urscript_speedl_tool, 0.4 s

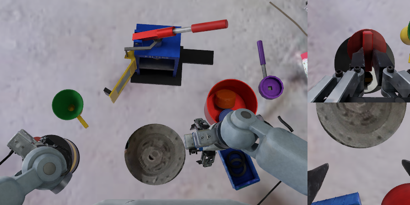R 128 1225 101, -29 96 -5, -17 0 99, 101. L -341 1122 88, -34 91 22, 64 5 77, 12. Camera 1329, 0 98 19, 100 0 0

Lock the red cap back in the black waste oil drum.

speedl(in_tool([0.000, 0.000, 0.000, 0.00, 0.00, 0.00]), a=5) # right
rq_move(0) # right
speedl(in_tool([-0.112, -0.010, -0.001, -0.03, -0.06, -0.18]), a=5) # left
rq_move(255) # left
